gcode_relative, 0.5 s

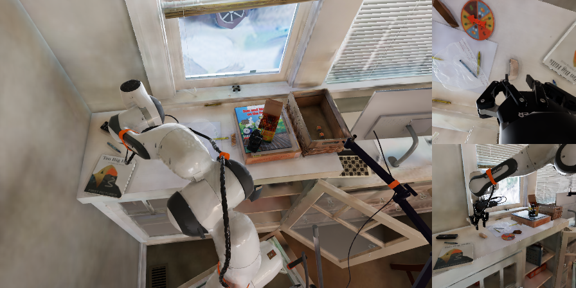R 643 74 71, 0 0 -100, 15 99 0, 54. Camera -27 113 1013, 47 -25 -84, -47 -88 0

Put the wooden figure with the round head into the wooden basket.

G91 G1 X-1.7 Y-1.7 Z-45.8 A0.2 B-0.1 C-0.5 S54.2
